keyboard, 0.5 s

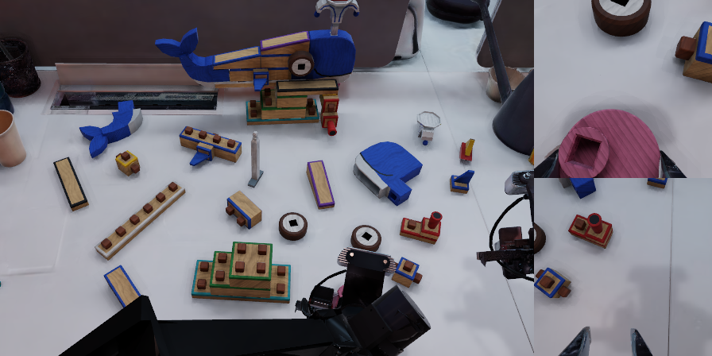R 341 542 332, -5 82 57, 100 0 9, 24. L 146 680 316, 19 71 68, 97 0 -26, 59. Camera 707, 1 77 64, 100 -1 0

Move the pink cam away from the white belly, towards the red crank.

R> x1 L> a1 f13 j1 x12
